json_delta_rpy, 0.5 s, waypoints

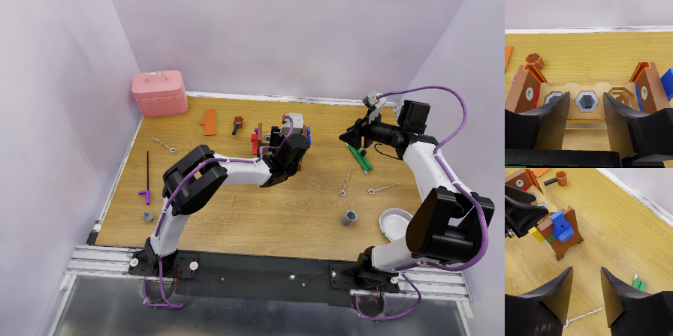R 397 -243 204, 61 70 -37, 75 -66 0, 39. L 420 -44 143, 99 3 -17, 2 -100 -4, 46. Camera -171 36 843, 54 2 -84, 6 -100 2

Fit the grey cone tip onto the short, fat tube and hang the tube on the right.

{"right": {"position": {"x": -0.1, "y": 0.0, "z": 0.0}, "grip": 0.46}, "left": {"position": {"x": -15.2, "y": 22.0, "z": 47.2}, "rotation": {"roll": 6.2, "pitch": 4.3, "yaw": -2.8}}}
